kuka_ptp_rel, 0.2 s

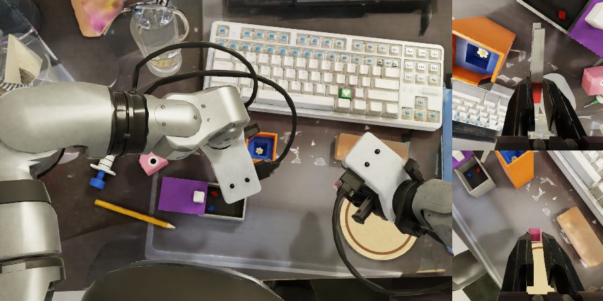R joints -23 -74 25 -29 53 50 26, 226 -148 79, 24 48 -85, 84 -53 -6, 13. L joints -95 37 -103 -5 1 18 -62, 268 36 53, 7 3 -100, -50 87 -1, 12. Camera 100 0 729, 23 3 -97, 14 -99 0

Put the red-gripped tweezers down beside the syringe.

R: PTP_REL {A1 -3.58, A2 2.66, A3 3.49, A4 -2.06, A5 -2.09, A6 2.45, A7 -0.14}
R: GRIP(0.0)
L: PTP_REL {A1 -3.37, A2 2.06, A3 1.99, A4 -2.76, A5 -2.25, A6 0.20, A7 -3.08}
L: GRIP(0.0)
